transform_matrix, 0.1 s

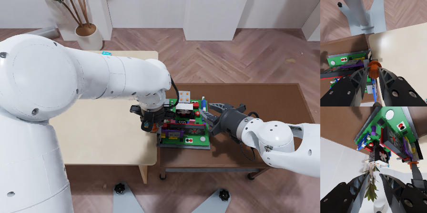R 461 -77 184, 67 52 -52, -65 76 -8, 32. L 422 106 128, 0 -1 -100, 15 99 0, 24. Camera 85 64 814, 51 3 -86, 5 -100 0
right matrix: -0.356 -0.648 0.673 0.461 -0.389 0.758 0.524 -0.077 -0.850 -0.075 -0.522 0.184; gripper: 0.032
left matrix: -0.989 0.150 0.004 0.422 0.150 0.989 -0.005 0.106 -0.004 -0.004 -1.000 0.128; gripper: 0.024

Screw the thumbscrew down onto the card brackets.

right matrix: -0.356 -0.648 0.673 0.461 -0.390 0.758 0.523 -0.077 -0.849 -0.076 -0.523 0.184
left matrix: -0.930 0.368 0.002 0.423 0.368 0.930 -0.006 0.106 -0.004 -0.004 -1.000 0.127; gripper: 0.019
